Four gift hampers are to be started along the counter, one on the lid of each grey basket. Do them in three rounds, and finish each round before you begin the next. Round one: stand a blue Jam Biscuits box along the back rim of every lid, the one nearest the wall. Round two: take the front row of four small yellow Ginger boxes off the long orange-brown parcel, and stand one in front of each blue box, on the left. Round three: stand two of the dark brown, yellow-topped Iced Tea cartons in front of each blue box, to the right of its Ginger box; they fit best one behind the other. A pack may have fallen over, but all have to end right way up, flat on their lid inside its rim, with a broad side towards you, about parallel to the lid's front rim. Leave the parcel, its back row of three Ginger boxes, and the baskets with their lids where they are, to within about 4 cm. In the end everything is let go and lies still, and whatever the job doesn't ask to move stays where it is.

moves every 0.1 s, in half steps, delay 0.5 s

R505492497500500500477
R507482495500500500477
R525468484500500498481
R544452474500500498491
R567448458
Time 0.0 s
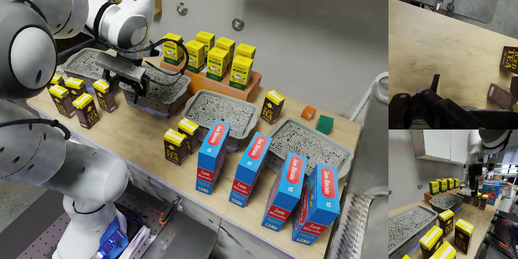C547 R444654429473596491408477530088e432544327

R581448448499498496500
R586454443
R588464441499496494500
R589470439499496494500
R587472439499496494500
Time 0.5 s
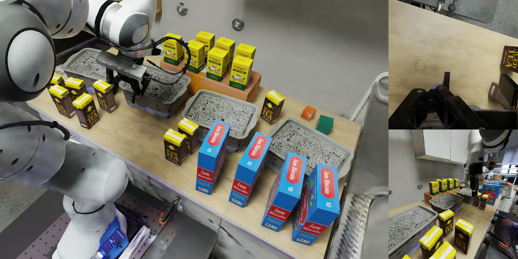C547 R446651428473596491408477531065e432544326

R587474439499496496500
R587476439499496496500
R586476441499496496500
R587478439497496495500
R587478439497496495500
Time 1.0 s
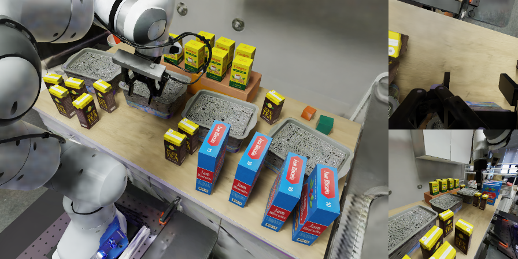C547 R462646419476597491407480531065e430545321

R586478441497496495500
R586478441499496496500
R589478439499496496500
R587478439497496495500
R589480439497496495500
